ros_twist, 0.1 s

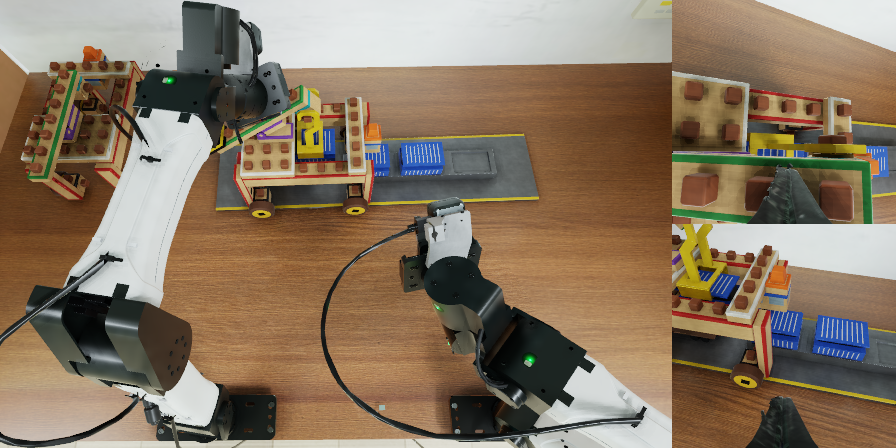R 271 -79 233, 89 19 -41, 21 -98 1, 0. L 480 132 261, 59 -34 -73, 4 -90 44, 0. Camera 60 36 785, 36 1 -93, 0 -100 -1

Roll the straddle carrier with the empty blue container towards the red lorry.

right_twist: {linear: {x: 0.000, y: 0.000, z: 0.000}, angular: {x: 0.00, y: 0.00, z: 0.00}}
right_gripper: {position: 0.000}
left_twist: {linear: {x: 0.002, y: 0.011, z: -0.011}, angular: {x: 0.10, y: 0.01, z: 0.00}}
left_gripper: {position: 0.000}
